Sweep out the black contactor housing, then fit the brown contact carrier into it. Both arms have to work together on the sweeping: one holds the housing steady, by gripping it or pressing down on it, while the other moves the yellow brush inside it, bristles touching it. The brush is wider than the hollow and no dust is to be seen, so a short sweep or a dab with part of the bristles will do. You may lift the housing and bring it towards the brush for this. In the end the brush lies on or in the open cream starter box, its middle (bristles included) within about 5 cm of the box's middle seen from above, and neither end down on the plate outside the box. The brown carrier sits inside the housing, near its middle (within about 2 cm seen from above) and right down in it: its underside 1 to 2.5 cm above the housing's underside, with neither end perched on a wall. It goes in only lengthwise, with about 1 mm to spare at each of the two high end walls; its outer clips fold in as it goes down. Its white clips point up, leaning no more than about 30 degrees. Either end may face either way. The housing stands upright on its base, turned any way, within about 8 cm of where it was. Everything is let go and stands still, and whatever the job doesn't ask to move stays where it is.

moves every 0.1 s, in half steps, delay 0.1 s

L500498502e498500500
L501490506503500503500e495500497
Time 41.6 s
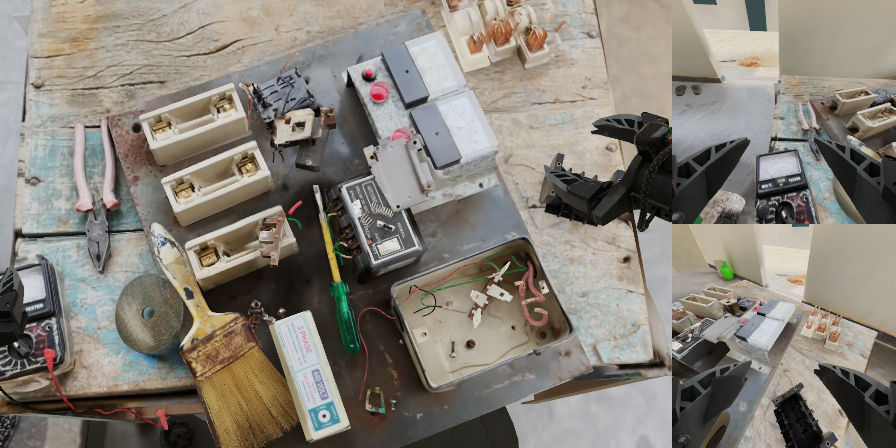C574 R573706332443559558572502569080e595690222 L402704294493558582600498510079e456699189

L501478515507502506500e487498493
L504470519506502510500e482496490
L507462524508502510500e476496487
L514456528512504511500e473494484
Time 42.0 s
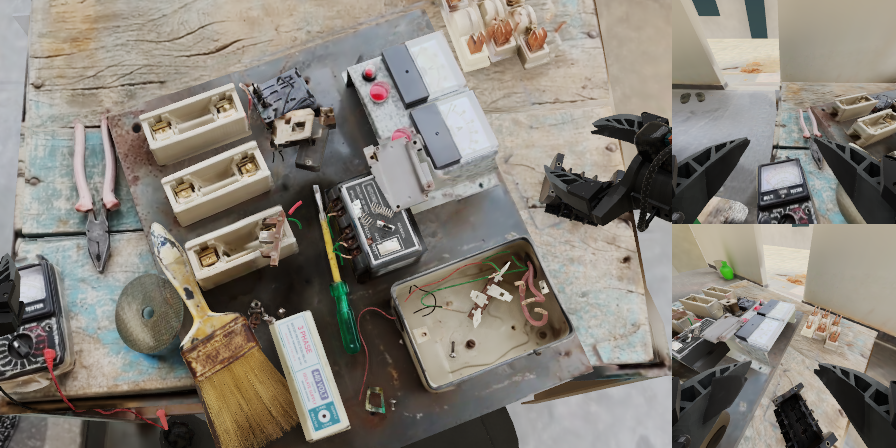C574 R573706332443559558572502569080e595690222 L402699297491553584600502509079e453699188

L519456527512504511500e468492479
L526456528512504509500e464490478
L533456528510504508500e462486477
L539462525509504506500e460484477
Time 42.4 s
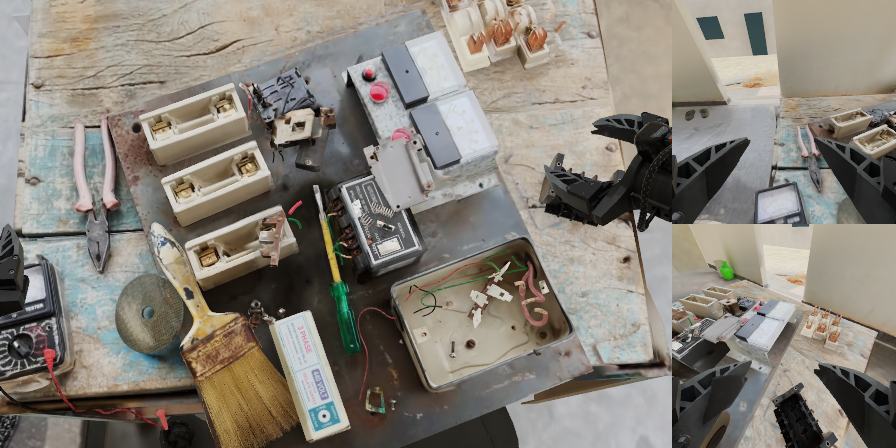C574 R573706332443559558572502569080e595690222 L406690303490544589599507508079e447697184

L547470521507504504500e458482476
L550480515504504501500e458480476
L555490510502504498500e456478476
L554502504498504498500e458476476
